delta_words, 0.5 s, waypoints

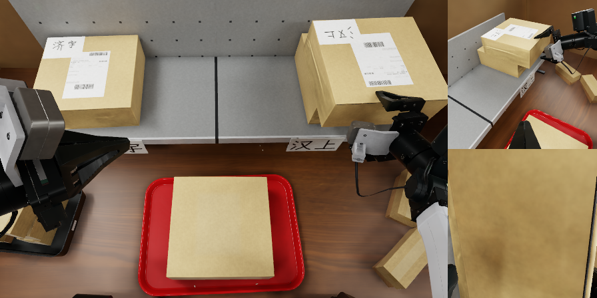R 321 500 341, -20 37 91, 2 -93 38, 92. L -114 279 146, 80 31 52, 54 1 -84, 0. Camera 784, 1 89 46, 100 -1 0

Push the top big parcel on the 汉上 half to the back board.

R right 20 up 40 away 15 tipnear 1 cw 5 tipright 5 open 1 L away 1 tipaway 0
